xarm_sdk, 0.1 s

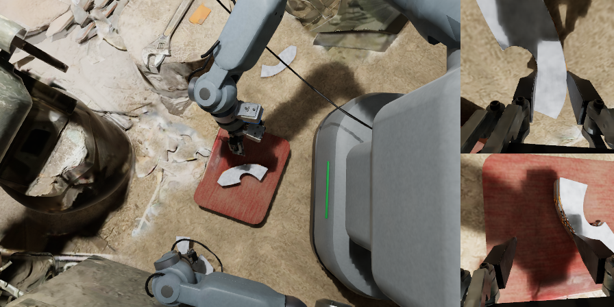R 265 -123 127, -29 30 -91, 29 93 22, 63. L 448 228 63, 7 1 -100, 92 39 7, 30. Camera 301 -15 1058, 2 -9 -100, -100 -5 -1
right.set_servo_cartesian([264.8, -123.1, 126.6, 166.7, -20.7, 167.7])
right.set_gripper_position(530)
left.set_servo_cartesian([448.4, 228.1, 62.7, 175.8, 1.1, 112.9])
left.set_gripper_position(253)

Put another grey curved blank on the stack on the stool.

right.set_servo_cartesian([248.6, -175.1, 123.1, 167.3, -27.2, 150.0])
right.set_gripper_position(540)
left.set_servo_cartesian([462.3, 180.8, 106.7, 168.3, 0.0, 98.7])
left.set_gripper_position(0)
